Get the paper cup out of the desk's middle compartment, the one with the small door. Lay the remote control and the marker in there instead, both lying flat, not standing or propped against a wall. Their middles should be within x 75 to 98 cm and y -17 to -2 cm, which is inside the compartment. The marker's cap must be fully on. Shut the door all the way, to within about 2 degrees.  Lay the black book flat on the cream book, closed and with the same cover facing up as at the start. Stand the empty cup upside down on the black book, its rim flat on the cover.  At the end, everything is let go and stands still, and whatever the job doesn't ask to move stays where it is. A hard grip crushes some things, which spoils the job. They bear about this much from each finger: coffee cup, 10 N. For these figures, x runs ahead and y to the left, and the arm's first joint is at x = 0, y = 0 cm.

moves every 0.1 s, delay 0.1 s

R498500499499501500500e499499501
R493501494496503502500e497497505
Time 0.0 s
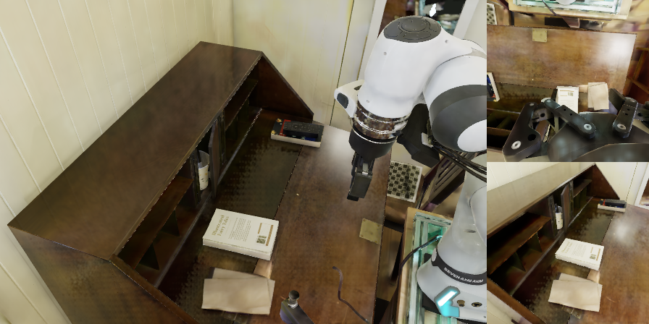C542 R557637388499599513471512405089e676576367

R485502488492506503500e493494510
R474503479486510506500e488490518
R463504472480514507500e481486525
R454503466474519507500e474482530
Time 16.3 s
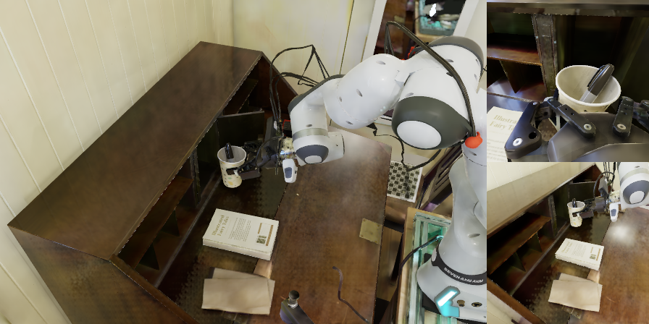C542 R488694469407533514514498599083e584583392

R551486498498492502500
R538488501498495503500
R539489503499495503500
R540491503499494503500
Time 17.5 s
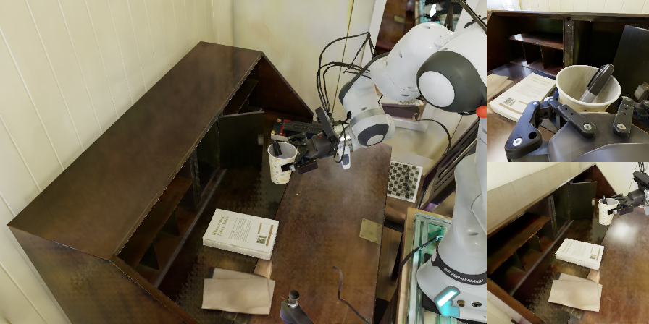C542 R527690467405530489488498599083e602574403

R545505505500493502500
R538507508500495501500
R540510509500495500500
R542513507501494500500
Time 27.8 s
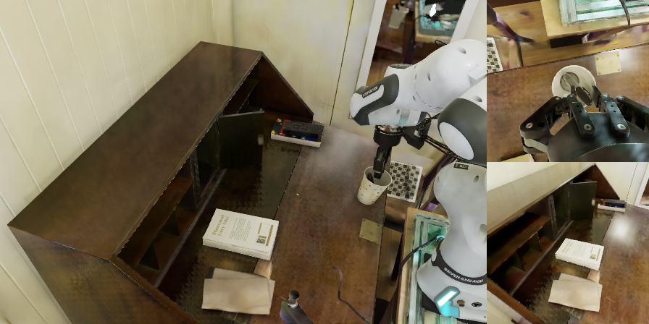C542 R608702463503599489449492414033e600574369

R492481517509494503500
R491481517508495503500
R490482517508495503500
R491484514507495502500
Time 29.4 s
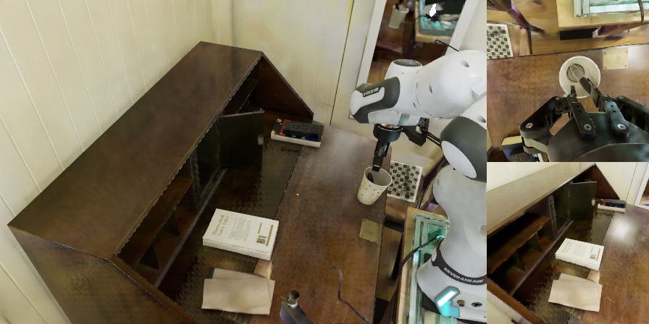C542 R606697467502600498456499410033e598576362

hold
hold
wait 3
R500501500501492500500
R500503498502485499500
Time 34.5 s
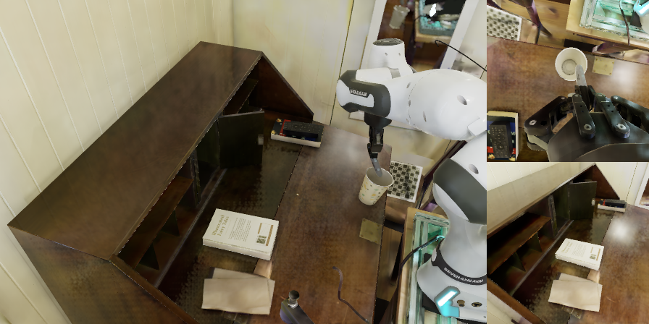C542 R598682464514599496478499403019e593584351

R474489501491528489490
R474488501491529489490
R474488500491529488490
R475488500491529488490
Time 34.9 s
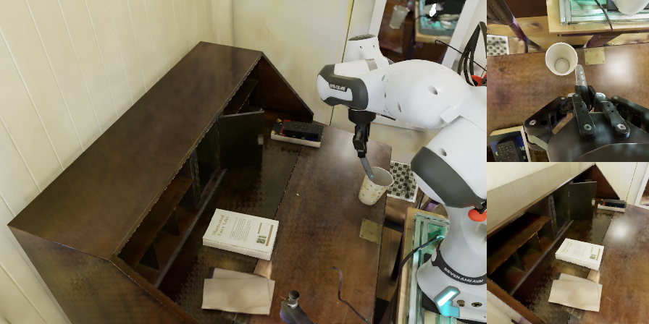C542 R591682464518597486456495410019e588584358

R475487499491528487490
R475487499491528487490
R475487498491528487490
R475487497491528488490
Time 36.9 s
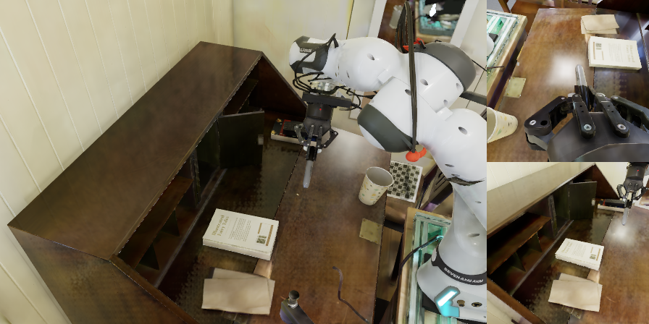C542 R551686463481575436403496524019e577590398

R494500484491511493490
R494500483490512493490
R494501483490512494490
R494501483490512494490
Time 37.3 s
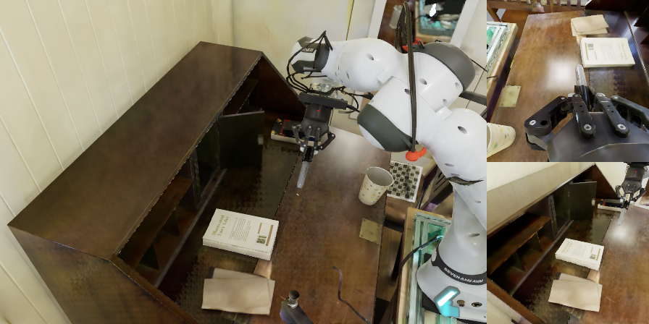C542 R549686462475573436406497533019e577590398

R496501484491510494490
R499500485492507494490
R500499486493504494490
R501498487493503494490
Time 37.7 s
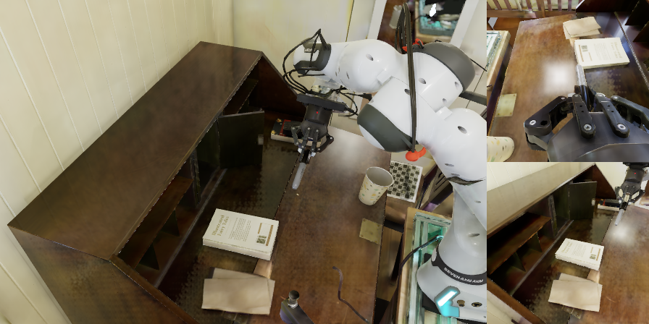C542 R547687461471571436408498540019e577590398

R501498487494502494490
R502498487494502494490
R502498487494502494490
R502499489495501495490
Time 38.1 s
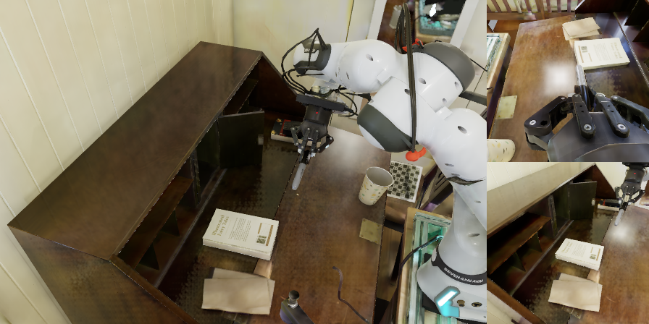C542 R547687460470570435409500541019e577591398

R503500492497501496490
R503501496498500497490
R503501498
R503501499
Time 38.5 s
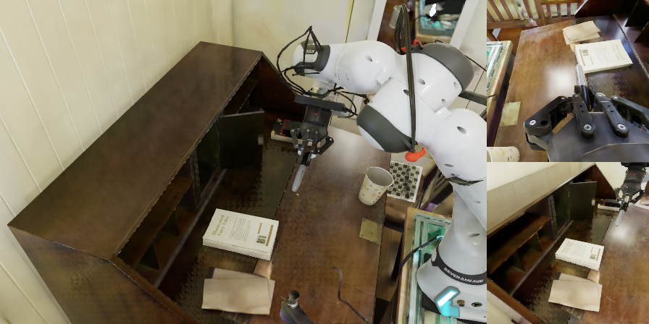C542 R546687458471568433410504543019e577591398

R503500500
R502499500
hold
hold
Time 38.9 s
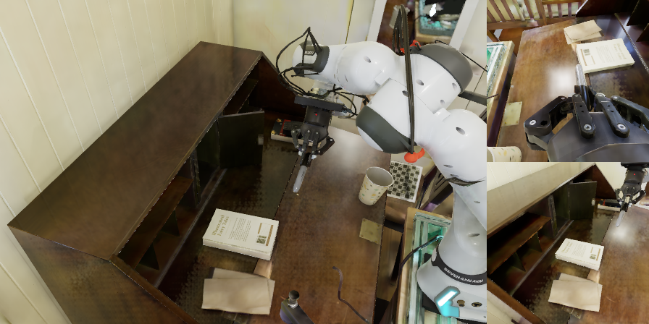C542 R547687458472568432410506543019e577591398

hold
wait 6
R493502498498508500490
R485505496495515499490
R477508494492523499490
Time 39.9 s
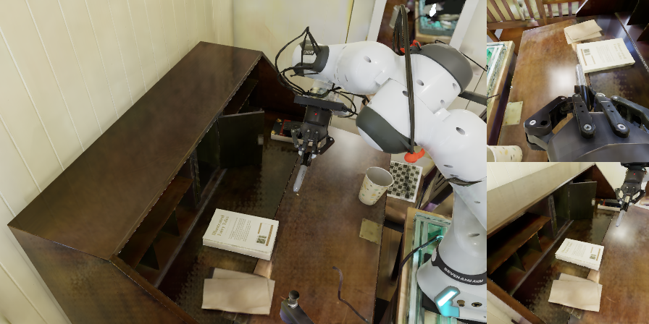C542 R547687458472568432410507544019e577591398

R472510493491527500490
R471512493491529500490
R470514494491530499490
R469515496491530500490
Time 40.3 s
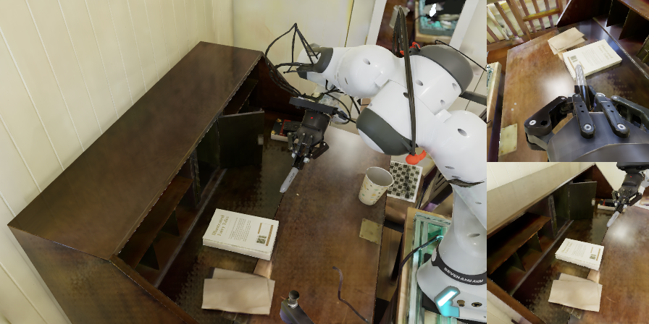C542 R540688456458563434423513562019e576591396

R468514497491530500490
R467515499491530502490
R466515500491531502490e509489492
R464516502490531504490e510489494
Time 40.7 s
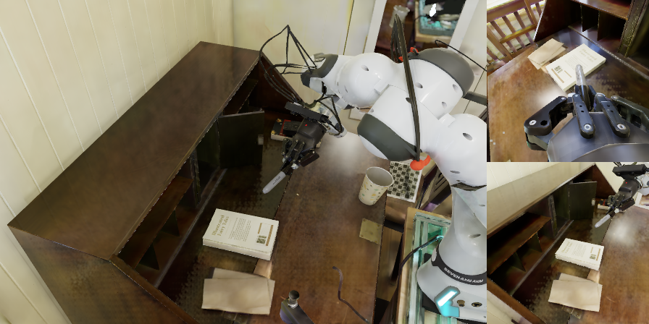C542 R531692455442558442441520578019e576591393

R463515503490531505490
R461515505490531506490
R461516507490531507490
R460517509490530507490
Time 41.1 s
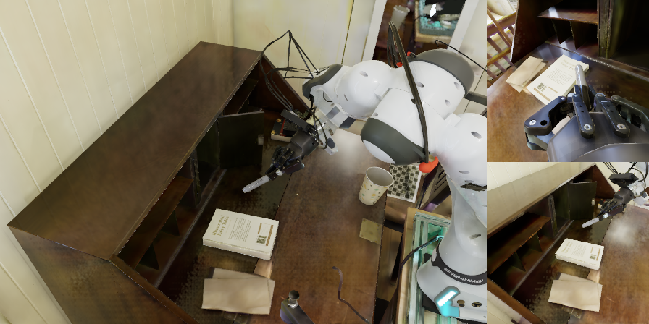C542 R520696455428552453460525588019e576591391

R461519511490530507490
R461520513490530507490
R462520515490530508490
R463522516490530507490
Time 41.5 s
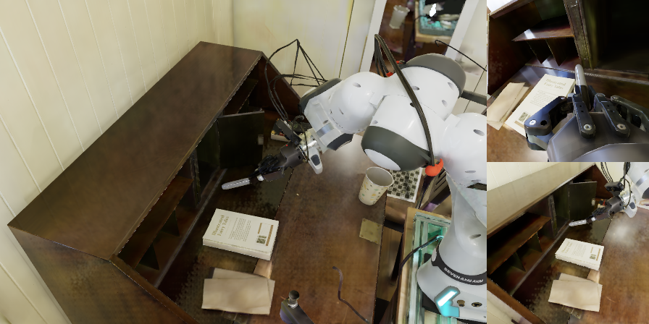C542 R505702457413541472485532594019e574592389

R465524518490530507490
R466527520490530506490
R466528523490530506490
R464526525493522503490
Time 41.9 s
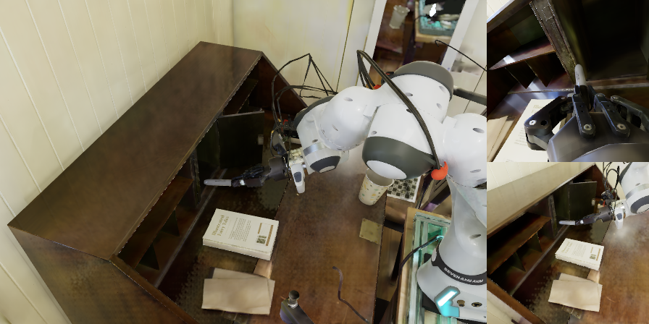C542 R491706459405530493507541591019e572595387

R462523526496514501490e485522511
R474518525498509499490e489516515
R473516528499507499490
R470516528499506498490
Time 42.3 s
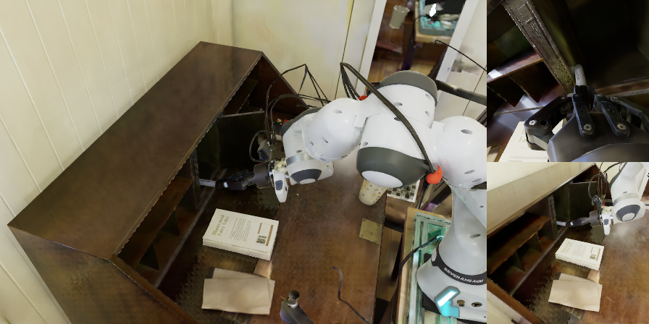C542 R480709461404527502515545588019e568600387

R466519526499506498490
R464522523499505498490
R467524521499505498490e487526517
R470525520499505498490e489524519
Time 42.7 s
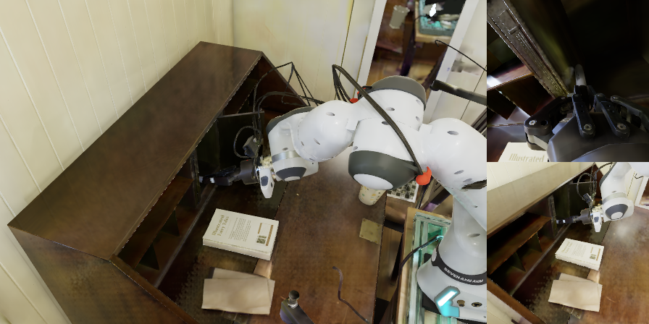C542 R469709465404527503515545588019e566604390

R475523521499506498490
R477520519499505498490
R479520517498505498490
R480521516498505498490
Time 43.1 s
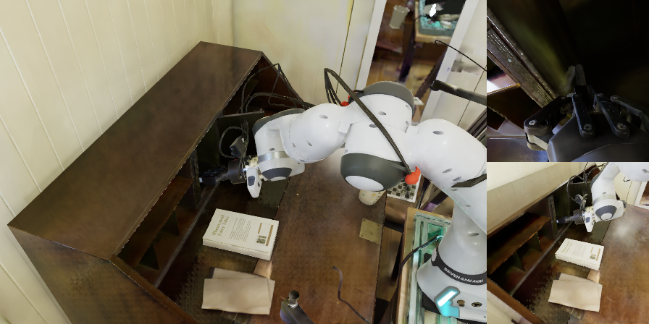C542 R460711468404527503515544588019e564609393

R486523514498505498490e494518516
R488524509498504499490e496516517
R491522505498504499490
R496520503499503498490
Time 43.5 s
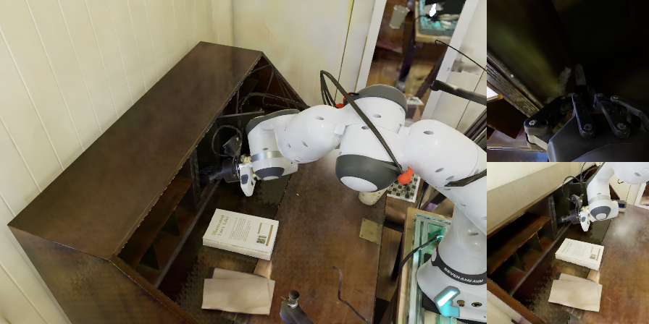C542 R456713471404527505517545588019e563612396

R498518501500503498490
R500517500500503498490
R501517499500502498514
R501517499500502498508
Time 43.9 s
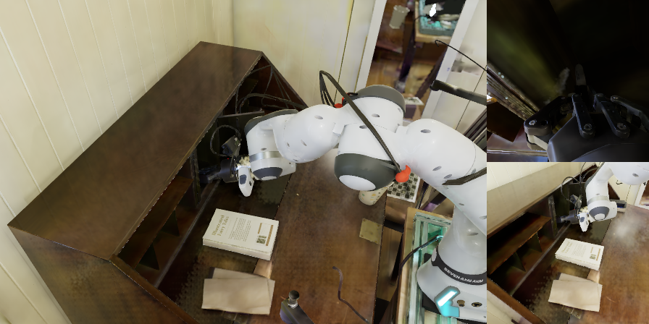C542 R455713472404527505517546587019e563613397

R501517499500502498508
R500515497
R500512496
R500509496
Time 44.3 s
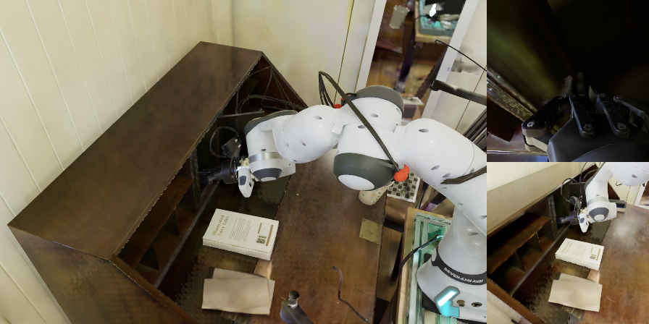C542 R455715473404528506519546587027e562613398

R500507496
R500507496
R500507496
R500507496
R500507496
R500507496
R509503494
R517499492
R531494489
R544488486
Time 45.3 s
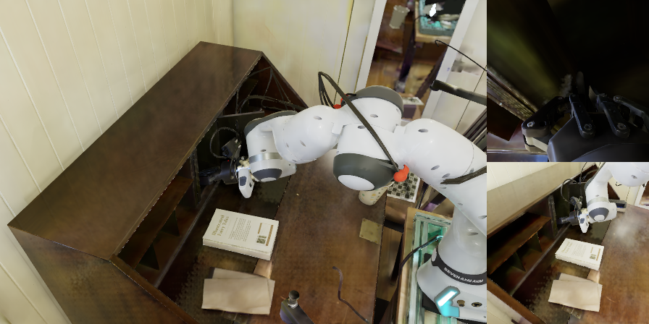C542 R456716473404528506519546587027e563613398

R544485487e521460499
R551481488e525455500
R556478488
R561477486
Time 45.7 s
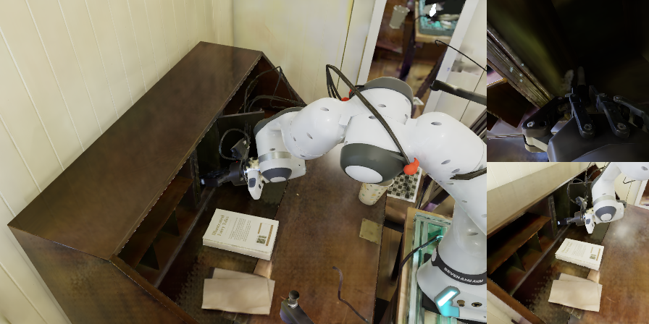C542 R464714470404529506519545587027e566607397

R552481489
R554481490502500499524
R556481490504498498524
R559481489505497498521
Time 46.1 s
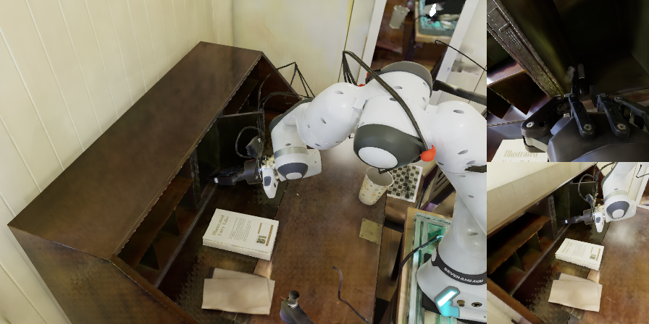C542 R475710467405529506519543588033e571598397

R562480491507496497513
R564480491510494496500
R559482492510494496500
R559482492511493495500
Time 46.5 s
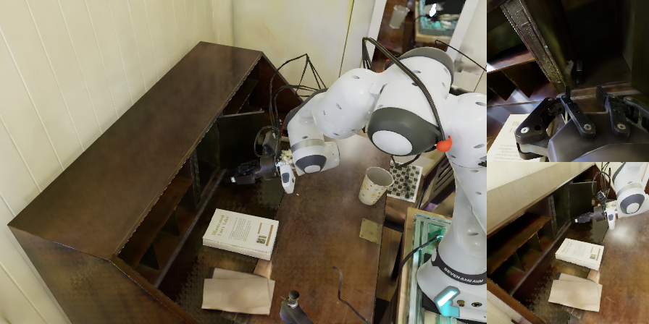C542 R488707467406533504516534593050e577590397

R560482492513492495500
R555484492512493495500
R556484494512493495500
R557485496512493494500
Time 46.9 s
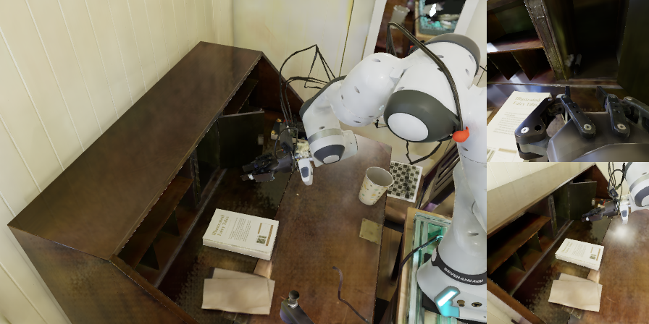C542 R501703467408538501509520598050e585583397

R552488497510494495500
R552488503509495496538
R550490507508496496538
R547492509507497497536
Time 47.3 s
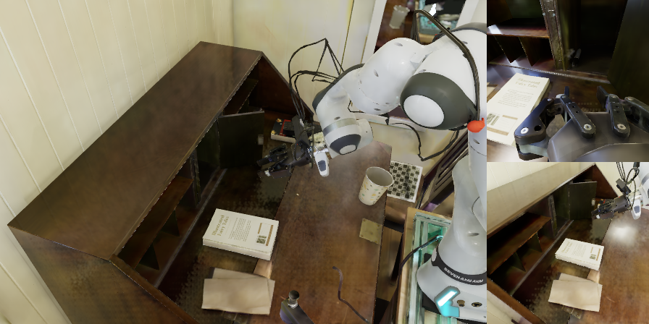C542 R512700468410543499503509600052e592579398

R540493511504498498528
R534495510502499499519
R529497509501500499510
R525497507
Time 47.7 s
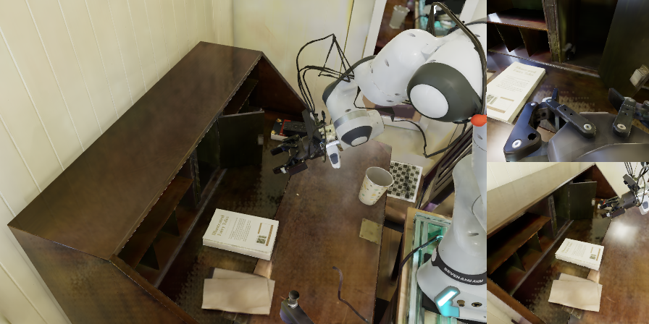C542 R523699473412547499499501600088e596576400

R521497505
R519496504499500501500
R518496504
R518495505499499502500
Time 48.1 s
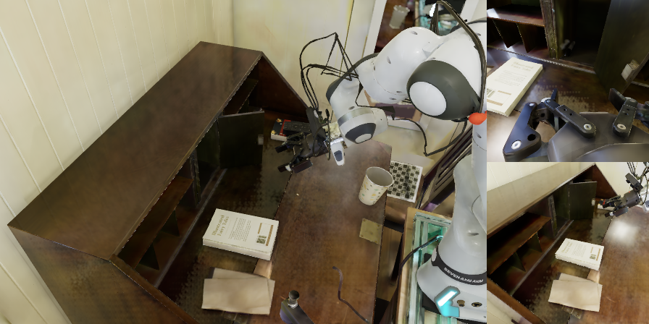C542 R526699476412548499499500600089e597576401

R517495506
R516496505
R513498503
R511499501
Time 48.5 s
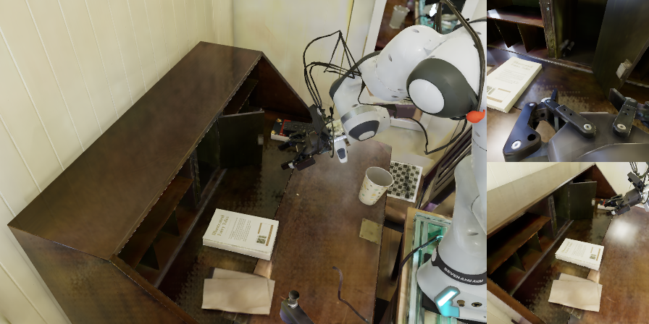C542 R528698478412547498498499600089e597576402

R510499499
R510500499
R510500499
R509500499
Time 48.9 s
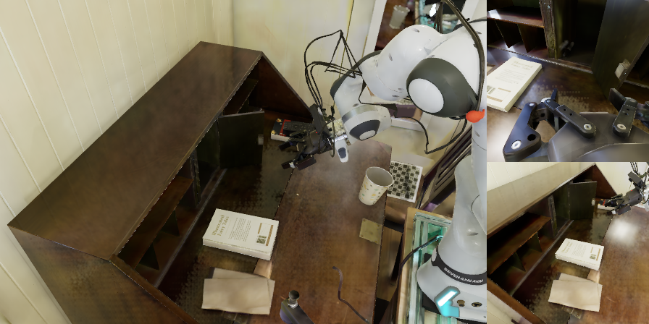C542 R529698478412547498497499600089e597576403

R508501499
R505501498
R502501497
R500500498
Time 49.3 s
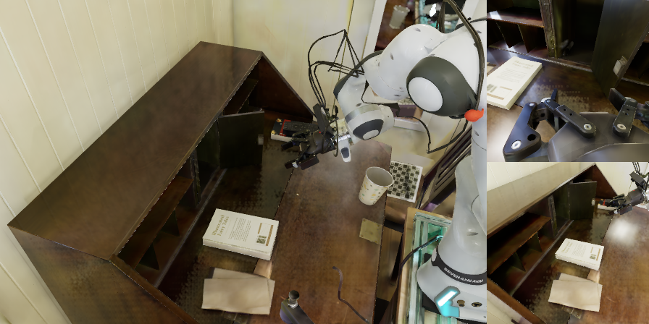C542 R531698478412547498498500600089e598576403

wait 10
R507499513501500499500
R516499526
R523500538
R521501535
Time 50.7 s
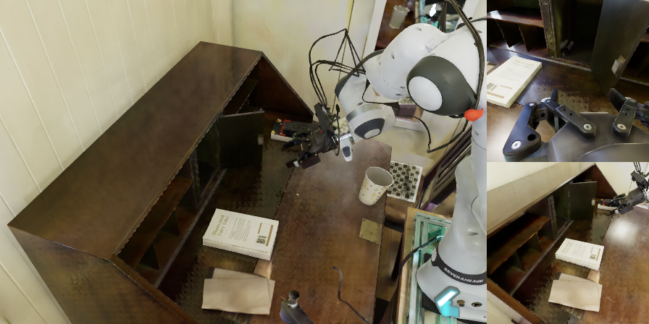C542 R533697480412547498498500600089e598576404

R523506537500502499500
R522510538
R524512541
R519512534498501497500
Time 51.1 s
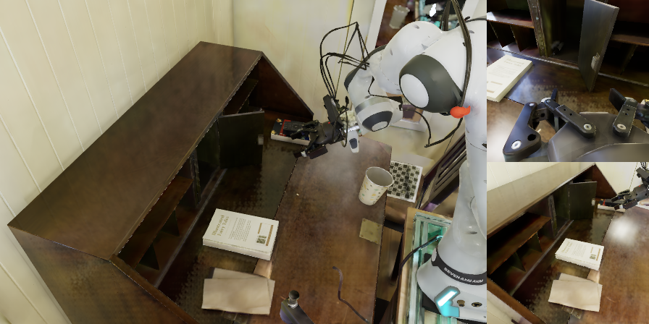C542 R540695490411545501500498600089e597578408

R520514536498502497500
R521515537498502497500
R524515541498503498500
R519515533497502498500
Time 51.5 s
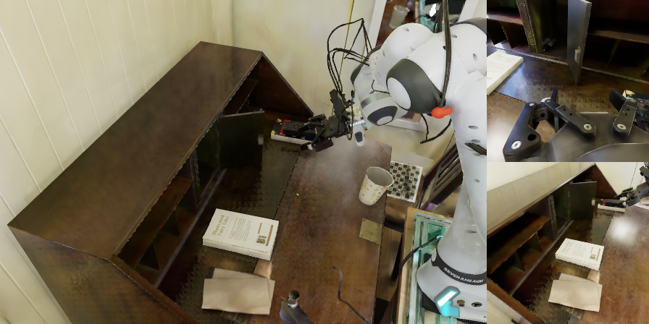C542 R547696500411545503503498600089e594582413

R521516534497503498500
R521518535497503498500
R524518539497504498500
R518517533497503498500
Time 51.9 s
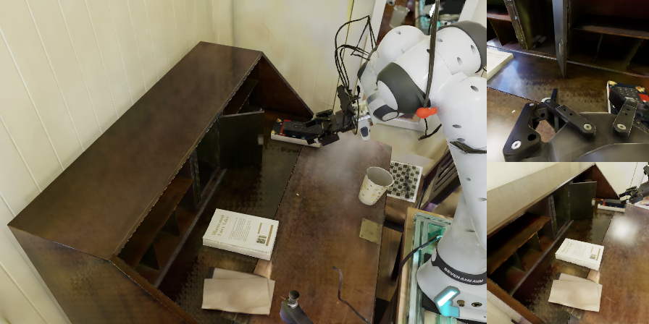C542 R554697509411546507506498600089e593586419

R519517535497504499500
R520518537498504499500
R522518539498505500500
R518517534498505500500
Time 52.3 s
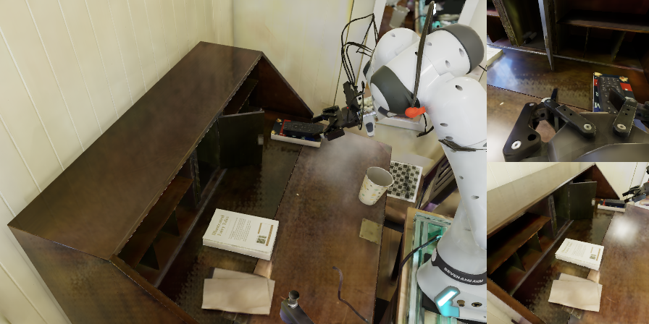C542 R562699518412547510510498599089e592590424

R516517532498505500500
R512516529498504500500
R509515527498504501500
R508514524498504501500
